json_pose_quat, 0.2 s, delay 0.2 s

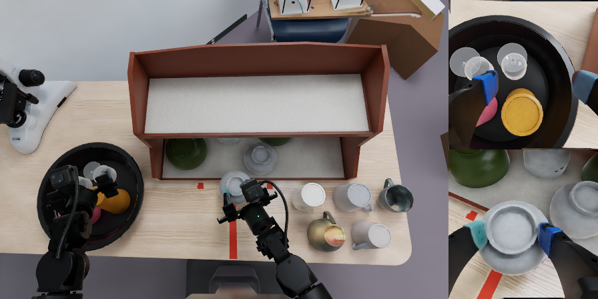R 259 3 101, 73 35 -59, 41 -91 -3, 56. L 275 383 179, 64 23 -73, 34 -94 0, 77. Camera 150 -3 850, 28 5 -96, 0 -100 -6
{"right": {"position": [0.259, 0.003, 0.101], "rotation": [0.109, -0.873, -0.178, -0.441], "gripper": 0.056}, "left": {"position": [0.275, 0.383, 0.179], "rotation": [0.065, -0.916, -0.158, -0.362], "gripper": 0.077}}

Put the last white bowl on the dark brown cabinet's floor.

{"right": {"position": [0.310, 0.039, 0.100], "rotation": [0.118, -0.866, -0.207, -0.440], "gripper": 0.015}, "left": {"position": [0.271, 0.433, 0.172], "rotation": [0.069, -0.929, -0.193, -0.309], "gripper": 0.076}}
